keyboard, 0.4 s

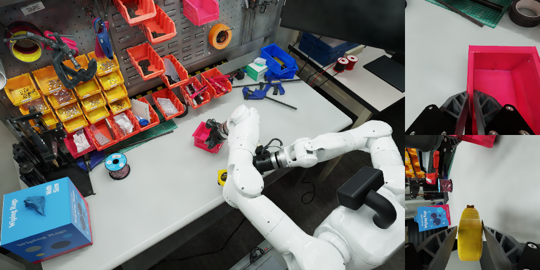R 154 1020 598, -89 45 -1, 45 89 1, 38. L 32 1058 776, -50 83 24, 45 2 89, 2. Camera 1125, 1 79 61, 100 -1 0

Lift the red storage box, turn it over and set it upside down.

R> x38 L> a1 r9 w2 x2
